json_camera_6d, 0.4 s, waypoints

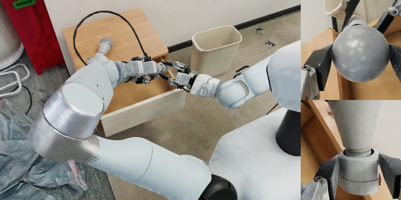R 41 -127 1154, -82 -38 42, 27 -91 -31, 44. L 9 -117 1092, 50 -15 85, 19 98 6, 58. Camera 1393, 1 -57 -82
{"right": {"position": [0.041, -0.127, 1.154], "rotation": [-0.500, 0.146, -0.854, 0.265, -0.913, -0.311], "gripper": 0.044}, "left": {"position": [0.009, -0.117, 1.092], "rotation": [0.842, -0.132, -0.522, 0.190, 0.980, 0.059], "gripper": 0.058}}

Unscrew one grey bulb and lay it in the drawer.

{"right": {"position": [0.042, -0.129, 1.154], "rotation": [-0.500, 0.146, -0.854, 0.267, -0.912, -0.313], "gripper": 0.000}, "left": {"position": [0.006, -0.115, 1.091], "rotation": [0.345, -0.869, -0.355, 0.792, 0.472, -0.387], "gripper": 0.016}}
